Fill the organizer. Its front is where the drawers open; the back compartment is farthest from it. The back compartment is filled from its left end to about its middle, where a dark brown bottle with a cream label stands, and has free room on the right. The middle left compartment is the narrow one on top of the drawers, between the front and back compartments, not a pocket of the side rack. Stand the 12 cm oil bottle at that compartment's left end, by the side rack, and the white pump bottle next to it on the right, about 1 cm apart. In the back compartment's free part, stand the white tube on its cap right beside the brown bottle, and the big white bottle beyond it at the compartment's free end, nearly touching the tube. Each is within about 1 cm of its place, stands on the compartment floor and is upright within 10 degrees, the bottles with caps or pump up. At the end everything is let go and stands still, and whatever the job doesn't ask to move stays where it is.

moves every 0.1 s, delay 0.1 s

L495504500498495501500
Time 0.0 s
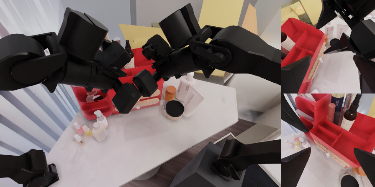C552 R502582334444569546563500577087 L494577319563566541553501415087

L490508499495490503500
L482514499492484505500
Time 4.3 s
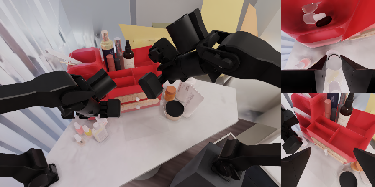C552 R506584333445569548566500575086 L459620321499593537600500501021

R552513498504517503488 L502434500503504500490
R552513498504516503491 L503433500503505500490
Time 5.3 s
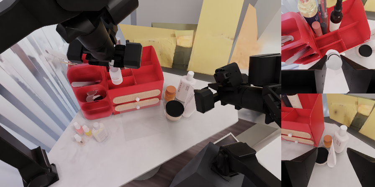C552 R552595330463559572590501544059 L479574339508588547599500483021

L513506542500501500490
L509504529
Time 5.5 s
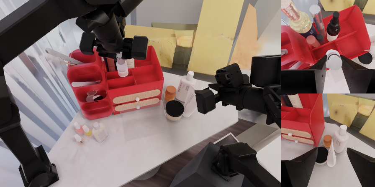C552 R552595329463558572589501545059 L483575349508588546598500482021

L505502514
L502500505
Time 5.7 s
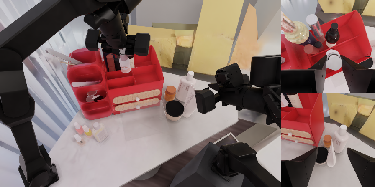C552 R552595329463559572590501545059 L485576354508588546598500482021

L500500500
hold
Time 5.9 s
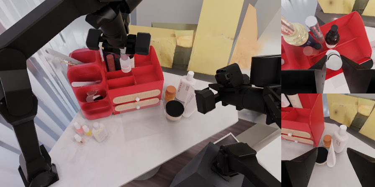C552 R552595329463558572590501545059 L485576354508588546598501482021

hold
hold
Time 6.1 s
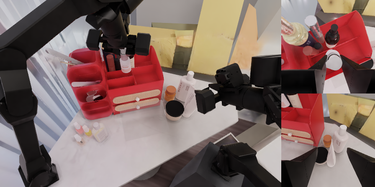C552 R552595329463558572590501545059 L485577354508588546598501482021

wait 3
R499508504500500499488 L500506501498500500490
R498517508500500499488 L501512502496500501490
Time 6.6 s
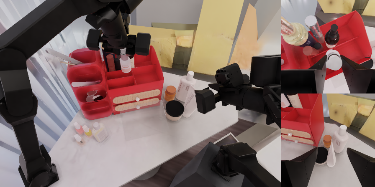C552 R552595330463558572589501545054 L485577354508588546598500481021

R498522509500500500489 L502519504494501501490
R498521509500500500494 L502521504494501501490
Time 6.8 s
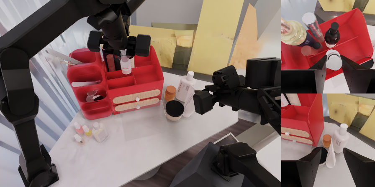C552 R552599331464558573589500545042 L485580355508590543598500482021

R497520508 L501520504495500501490
R497518507 L501518503495500501490
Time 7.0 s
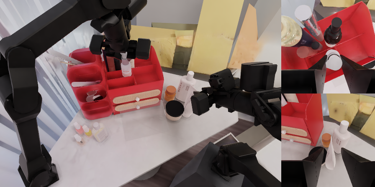C552 R552602332464558573590500545035 L485583355508591540598500481021

R498517506 L501513502497500501490
R498514505 L501511501
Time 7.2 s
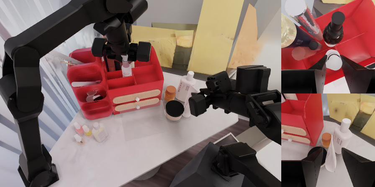C552 R551606334463557574589499545037 L485587356507593537598500481021

R498508503499500500469 L501509501
R499503501499501500469 L500509501
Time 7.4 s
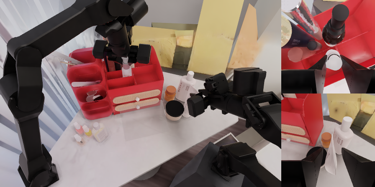C552 R550607335463557574589499545030 L486589356506593536598501481021

R500501500500500500483 L500505501
hold
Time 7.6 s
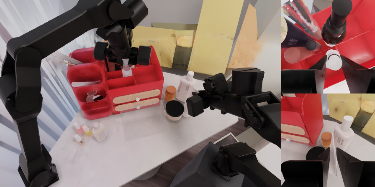C552 R550608335464557574590500544010 L486590356506593536598501481021

R500502500
hold
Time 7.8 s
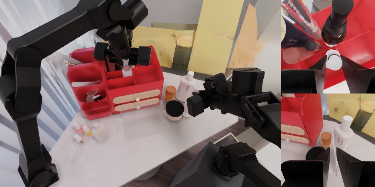C552 R550608335463557574590500544009 L486591356506593536598500481021

hold
hold
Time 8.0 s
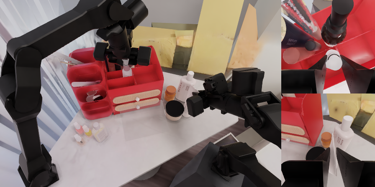C552 R550608335463557574589500545009 L486591356506593536598500481021

R500487500 L500500500500500500526
R500474500 L500500499500500500526
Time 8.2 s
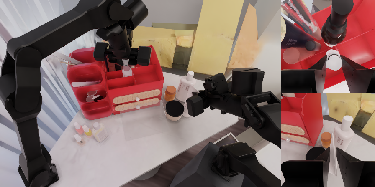C552 R550608335463557573589500545009 L486591356506593536598500481024

R499455500 L498488493500500500519
R499444501 L497475486
